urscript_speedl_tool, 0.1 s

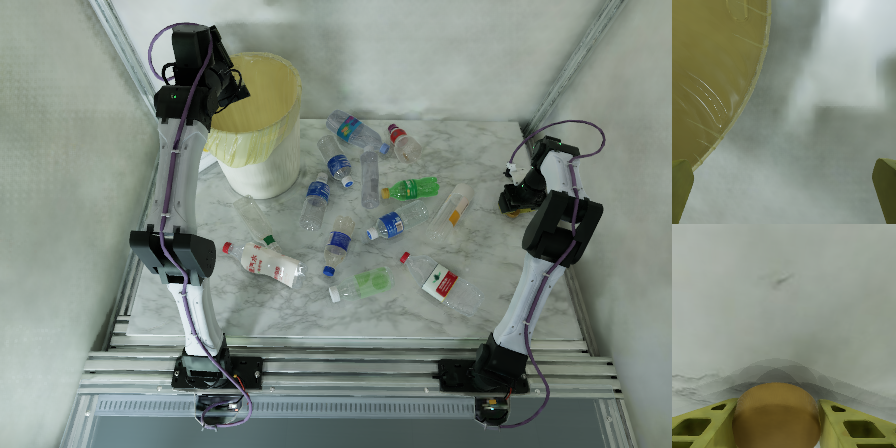R 514 937 554, -1 100 -2, 100 1 10, 38. L -221 558 689, 6 40 92, -36 -85 39, 87. Camera 953, 1 88 48, 100 -1 0

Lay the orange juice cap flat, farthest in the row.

speedl(in_tool([0.000, 0.000, 0.000, 0.00, 0.02, 0.01]), a=5) # right
rq_move(255) # right
speedl(in_tool([-0.012, 0.000, -0.018, -0.01, 0.00, 0.08]), a=5) # left
rq_move(15) # left
